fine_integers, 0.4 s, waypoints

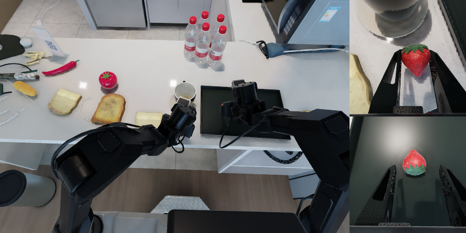R 447 -160 58, 64 12 -76, 19 -98 1, 50. L 379 27 58, 67 -26 -70, -36 -93 -1, 32. Camera 73 45 693, 45 2 -89, 4 -100 0
44689,-16039,5835,-28772,-2743,-10694,4975,37892,2690,5814,27251,-5164,11538,3249

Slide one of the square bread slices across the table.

44515,-19682,8828,-28667,-2616,-10966,4978,37995,-2303,6366,27140,-5302,11582,2894
